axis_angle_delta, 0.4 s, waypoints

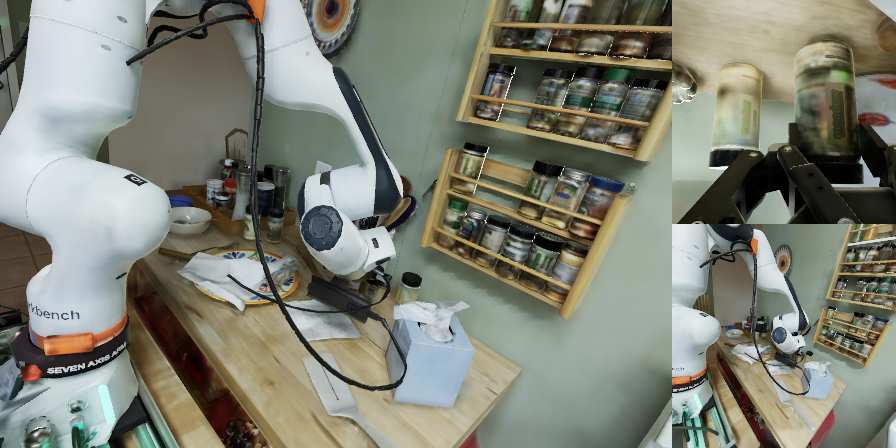R 548 -86 90, 76 21 -62, -26 96 0, 48. Camera -81 -524 514, 69 63 -37, 71 -68 17

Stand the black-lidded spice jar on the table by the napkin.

position: -0.8 -0.3 -1.3; rotation: -0.27 0.90 -0.33 1.1; gripper: 0.8
